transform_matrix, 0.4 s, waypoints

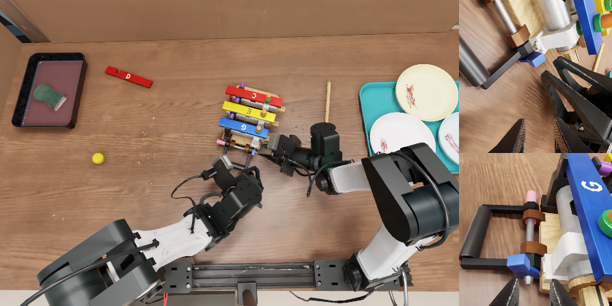R 325 -46 43, 36 82 -45, 93 -31 17, 23. L 255 -10 72, 71 -40 -57, 31 -55 77, 20. Camera 63 38 795, 33 2 -95, -2 -100 -3
right matrix: 0.006 0.935 0.355 0.325 0.483 -0.314 0.818 -0.046 0.876 0.167 -0.453 0.043; gripper: 0.023
left matrix: 0.629 0.310 0.713 0.255 0.730 -0.552 -0.403 -0.010 0.269 0.774 -0.574 0.072; gripper: 0.020

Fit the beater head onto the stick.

right matrix: -0.008 0.937 0.349 0.310 0.483 -0.302 0.822 -0.065 0.876 0.175 -0.450 0.058; gripper: 0.022
left matrix: 0.628 0.309 0.714 0.255 0.730 -0.553 -0.403 -0.010 0.270 0.774 -0.573 0.072; gripper: 0.021
